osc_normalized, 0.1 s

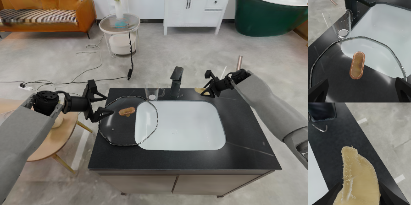R 772 -226 30, 32 58 -75, 88 -48 1, 48. L 560 256 169, 39 -74 -55, -88 -47 0, 89. Base. Head 0 50. Camera 161 61 664, 64 0 -77, 0 -100 0

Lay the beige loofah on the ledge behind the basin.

[0.004, 0.003, -0.014, 0.000, 0.000, 0.000, 0.90, 0.000, 0.000, 0.000, 0.000, 0.000, 0.000, -0.98, 0.000, 0.000, 0.000, 0.000, 0.000]
